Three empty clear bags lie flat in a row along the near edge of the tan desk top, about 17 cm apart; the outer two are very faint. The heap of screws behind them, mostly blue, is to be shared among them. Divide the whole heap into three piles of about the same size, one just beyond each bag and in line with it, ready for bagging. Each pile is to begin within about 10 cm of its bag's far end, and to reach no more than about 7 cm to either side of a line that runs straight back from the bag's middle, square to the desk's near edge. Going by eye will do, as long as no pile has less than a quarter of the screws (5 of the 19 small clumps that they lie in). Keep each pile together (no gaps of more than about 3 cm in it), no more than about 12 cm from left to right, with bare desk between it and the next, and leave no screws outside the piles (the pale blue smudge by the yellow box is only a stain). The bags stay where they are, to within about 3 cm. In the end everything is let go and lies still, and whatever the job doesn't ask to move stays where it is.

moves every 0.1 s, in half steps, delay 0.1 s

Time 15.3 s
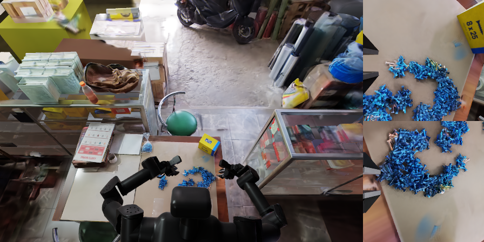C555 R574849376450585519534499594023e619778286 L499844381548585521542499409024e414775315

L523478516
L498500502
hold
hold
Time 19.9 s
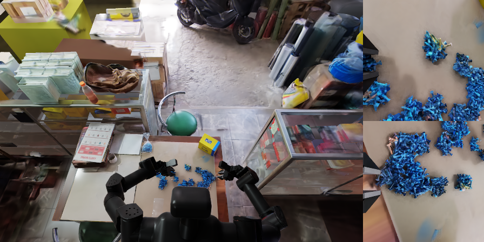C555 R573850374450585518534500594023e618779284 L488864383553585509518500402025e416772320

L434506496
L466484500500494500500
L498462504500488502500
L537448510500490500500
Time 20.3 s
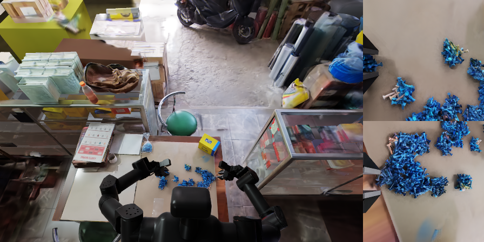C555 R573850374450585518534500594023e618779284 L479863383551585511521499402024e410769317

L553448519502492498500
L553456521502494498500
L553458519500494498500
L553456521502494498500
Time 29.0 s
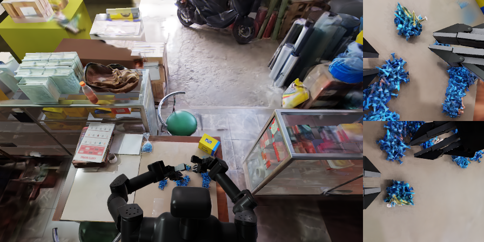C555 R528859387447584511519499598015e589786307 L505864375552585510518500402016e420775320

R498524502 L480504493
R502514504 L464504494
R502514504 L456504493
R510508507 L448504497
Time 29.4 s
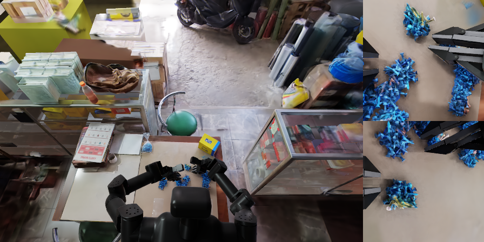C555 R527864388447584510518500598015e586786309 L500865374553584509518500402016e418775318

R519502511 L444502498
R531498516e513484517 L442502504
R539498521e515482519 L443502508
R547500523 L443502516
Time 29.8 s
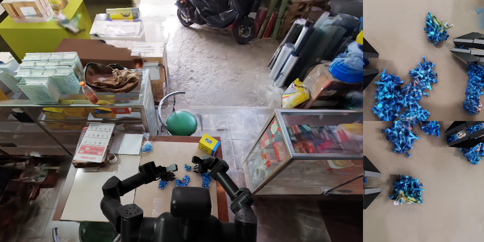C555 R531865390447584510518500598015e587784310 L489865375553584509517500401016e412772316

R543500521 L445502520
R543500523 L446502527e491498491
R543498523 L446500529e494500494
R535474516500506500500 L477478519500492500500
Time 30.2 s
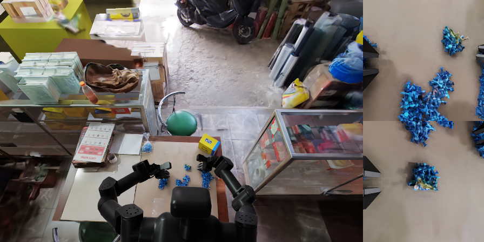C555 R540865394447584510517500598015e589781313 L479865379553585509517500401016e409770315

R528452508500512500500 L505456512500486500500
R544440505502512500500 L551438521500488498500
R562440502500510500500 L574434535500490500500
R574438503500512500500 L592428540502490498500
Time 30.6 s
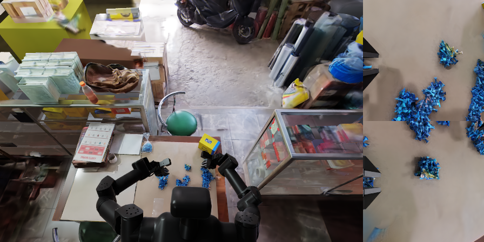C555 R548855396448585513524500597015e596780310 L481857382550586512526499403016e408769316

R572436505502512500500 L594426538504490496500
R572438503500512498500 L590428538502490498500
R572440503500512498500 L590430538502492498500
R542464503502506500500 L558452526
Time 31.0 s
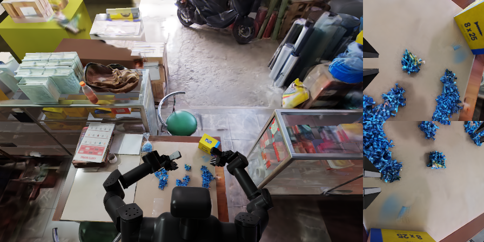C555 R562842396450585517533500595015e607777306 L498844389549586517533499406016e416769323

R514490501 L523480510
R496500498 Le504508496
R498500498
L504500496
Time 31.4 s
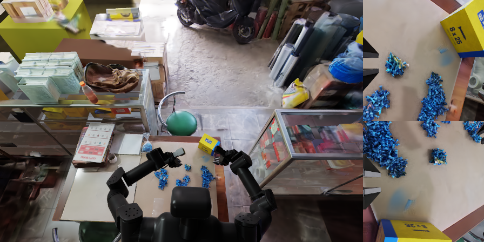C555 R566839397450585519534499594015e610775305 L503840392550585518534500406016e420769326

hold
hold
hold
hold
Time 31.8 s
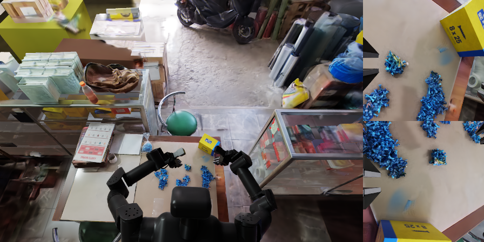C555 R566839396450585519534499594015e610776305 L503840392550585518534500406016e421770325

hold
hold
L517512509500488500500
L533526518500478500500
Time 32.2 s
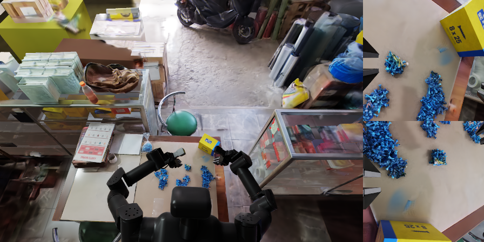C555 R566839396450585519534499594015e610776305 L503840392549585520536501407016e422771325

L551534515498476498500
L555538520496472498500
R503512482500496502500 L557540520496470498500
R506526464500494502500 L557542520498470498500
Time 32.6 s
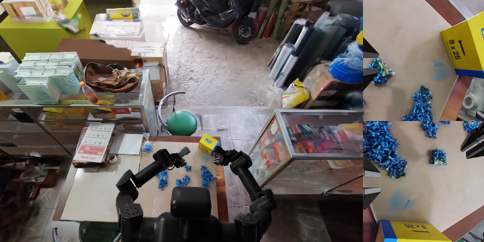C555 R566840396450584519534499594015e610776304 L512847398544585529553501415016e434777325

R511538451500492502500 L553546516498470498500
R510540447500490502500 L551550515498470498500
R512544447500490502500 L541552513498472498500
R510544447500490502500 L530554506498474498500
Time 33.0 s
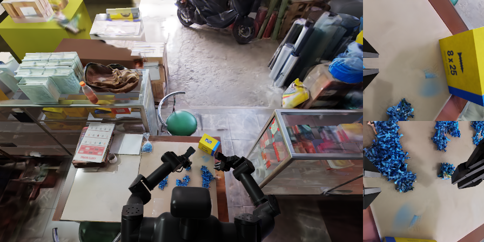C555 R567846387447583516527499596015e613777298 L522856402537585538571501429016e450782324

R511548449500492502500 L514542501498486500500
R511550451500492502500 L506528496
R511554461498492502500 L498516500e495492510
R508558470498490502500 L498512498e489492509
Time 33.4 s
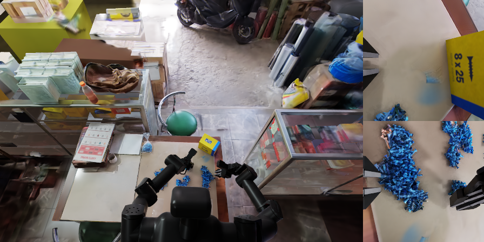C555 R569855377444582513521499598015e615779292 L525864402534585540577499436016e457784322

R503544486 L482506497
R500526496 L479502489
R496514504 L474504474
R494514502 L468504466
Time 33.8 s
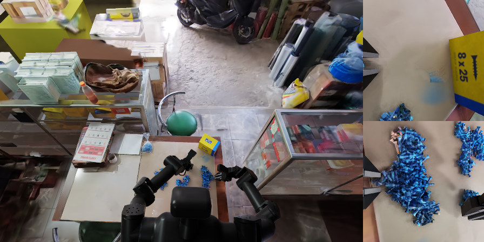C555 R570863374443582510517500598015e613780293 L523864400534585541576500435016e453784321

R484508501 L461504457
R478502501 L457506453
R464500498 L453508451e436510470
R454502493 L453508449e438506470
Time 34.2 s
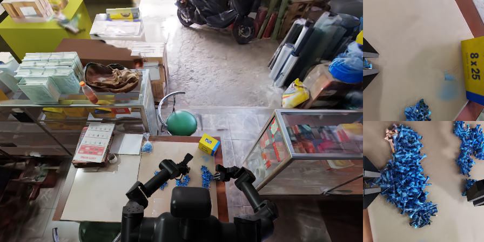C555 R567864374443582511518499598015e612781293 L516864392535584541577500436016e443788316

R445504490 L453508451
R440502492 L457508449
R472478496500506500500 L469484478498504500500
R504456498500512500500 L482462505498510500500
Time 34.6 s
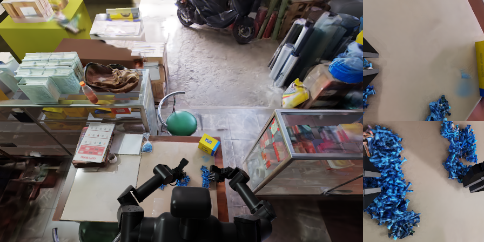C555 R557863373443582511518500598015e610783292 L508864383535585540576500435016e433788311

R532446502500516496500 L485442549502514500500
R534446502500516494500 L479438575502516500500
R534446504498514494500 L472438588504516502500
R536446504498516494500 L470438588504516502500
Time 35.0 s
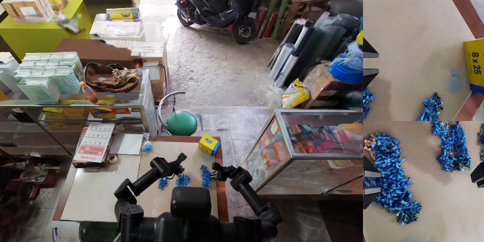C555 R562853374447584516529500596015e616780288 L506854391540585534568497427016e429782317

R522468503500510496500 L480462555504508502500
R506490500 L490484527
hold
hold
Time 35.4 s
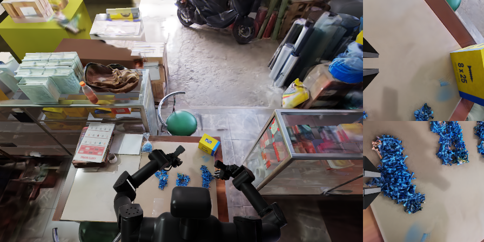C555 R566847374450585519534499594015e619778286 L503848400541585534565499424016e429776324

hold
hold
R512492499500502500518 L486490501500496500518
R524482500500506500518 L474480500500494500518
R540472501500510500540 L456472503500490500539
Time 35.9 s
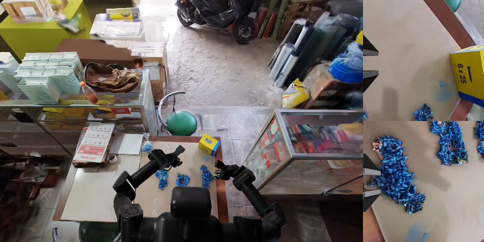C555 R567846374450585519536500593025e619777285 L502847400540585534565499424026e428776324

R544466499500510500531 L448470501500488500530
R550466499500512500540 L446468500500488500540
R548466499502512500532 L448468501500488500532
R542470499502510498540 L454472501500490500539
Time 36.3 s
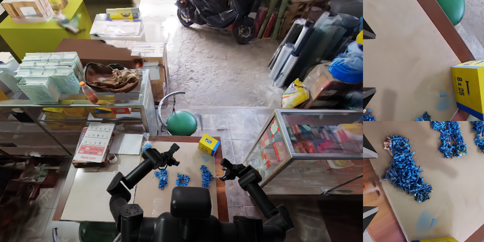C555 R576840374452584523543500590073e624774282 L492840400538585538571500430074e421775321

R534476498500508498526 L460476501500492500526
R518486501500504500515 L476488500500494502514
R506496500 L490496499
L500502496
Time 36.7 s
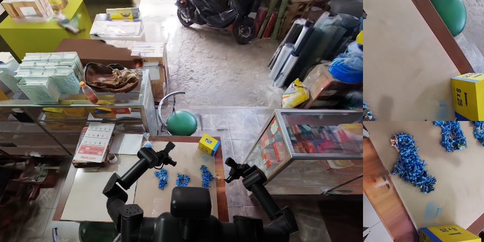C555 R582836373453585525547499588106e626771280 L486836401535585540575500434107e418774319

hold
hold
hold
hold
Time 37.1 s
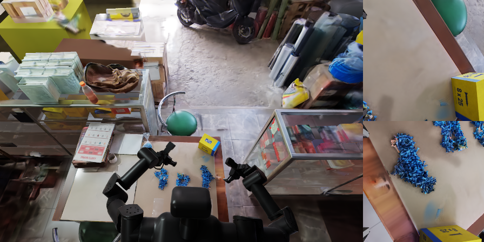C555 R582836373453585525547500588106e626771280 L486836401535585540575500434107e418774319

hold
hold
hold
hold
